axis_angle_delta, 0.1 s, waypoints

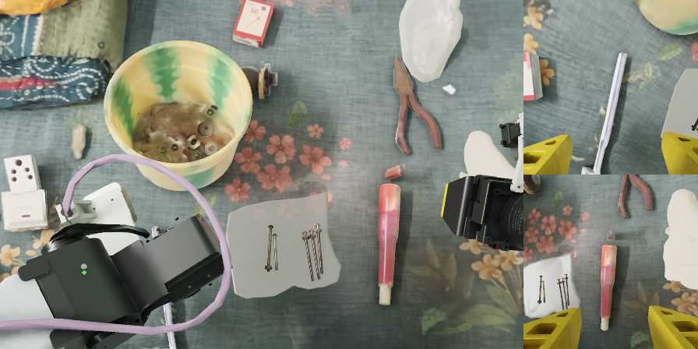R 218 -278 189, 48 19 -86, -2 -97 -23, 45. L 164 80 112, 38 -2 -93, 42 -89 19, 60. Camera 0 0 850, 35 -7 -93, -2 -100 7

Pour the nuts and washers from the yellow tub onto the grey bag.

right position: 0.0 0.0 0.0; rotation: 0.41 -0.78 0.48 0.4; gripper: 4.6
left position: 1.1 1.0 4.0; rotation: -0.61 0.74 0.28 22.5; gripper: 6.1
